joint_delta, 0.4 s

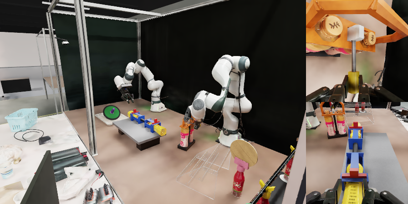R joints -73 46 91 -132 11 143 -90, 508 -257 271, -4 79 -61, 100 5 0, 41. L joints 31 -7 -30 -140 -27 91 80, 286 426 213, -59 -43 -68, -66 -24 72, 20. Camera 1284 1222 755, -56 -78 -28, -82 58 0

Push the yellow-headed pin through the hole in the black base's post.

R500500500500500500500501 L488511488509487510486480
